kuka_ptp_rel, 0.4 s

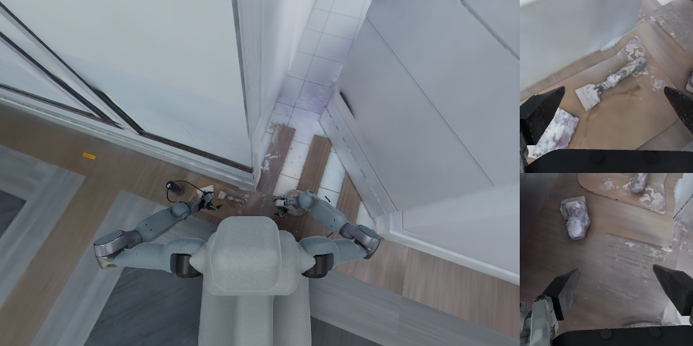R joints -50 36 -27 95 4 -8 -44, 276 -118 118, -2 58 -81, 100 2 0, 81. L joints 56 -13 31 -102 -43 1 11, 329 241 175, 39 -53 -75, -80 -61 1, 101. Camera 37 -33 1549, 32 0 -95, 0 -100 -1

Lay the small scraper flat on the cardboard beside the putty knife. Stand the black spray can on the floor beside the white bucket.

R: PTP_REL {A1 0.30, A2 2.06, A3 -2.10, A4 2.28, A5 -3.35, A6 -3.82, A7 0.39}
R: GRIP(81.9)
L: PTP_REL {A1 5.67, A2 3.76, A3 -5.14, A4 2.71, A5 -5.42, A6 -3.71, A7 0.24}
L: GRIP(101.4)
